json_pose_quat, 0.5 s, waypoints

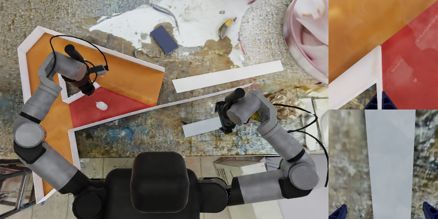R 290 -308 81, 1 -1 -100, -97 -23 -1, 76. L 448 295 57, 1 -6 -100, -87 -48 2, 3. Camera 155 -15 1068, 18 -4 -98, -1 -100 4
{"right": {"position": [0.290, -0.308, 0.081], "rotation": [0.002, 0.785, -0.620, 0.009], "gripper": 0.076}, "left": {"position": [0.448, 0.295, 0.057], "rotation": [0.025, 0.861, -0.507, 0.020], "gripper": 0.003}}

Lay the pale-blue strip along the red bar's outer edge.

{"right": {"position": [0.278, -0.306, 0.076], "rotation": [0.001, 0.785, -0.620, 0.001], "gripper": 0.075}, "left": {"rotation": [0.025, 0.862, -0.507, 0.020], "gripper": 0.000}}
